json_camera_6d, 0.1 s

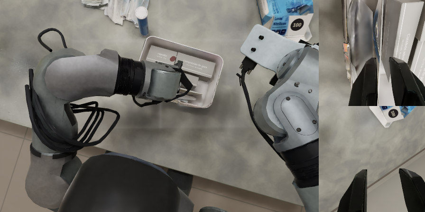R 248 -85 414, 42 -29 86, 42 -78 -47, 30. L 25 -57 589, 9 -5 99, 27 -96 -7, 12. Camera 695, 0 -7 -100
{"right": {"position": [0.248, -0.085, 0.414], "rotation": [-0.805, -0.559, 0.201, 0.422, -0.776, -0.469], "gripper": 0.030}, "left": {"position": [0.025, -0.057, 0.589], "rotation": [-0.960, -0.271, 0.070, 0.266, -0.961, -0.073], "gripper": 0.012}}

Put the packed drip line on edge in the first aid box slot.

{"right": {"position": [0.248, -0.085, 0.414], "rotation": [-0.804, -0.560, 0.200, 0.423, -0.776, -0.468], "gripper": 0.030}, "left": {"position": [0.009, -0.061, 0.561], "rotation": [-0.967, -0.250, 0.044, 0.246, -0.965, -0.088], "gripper": 0.040}}
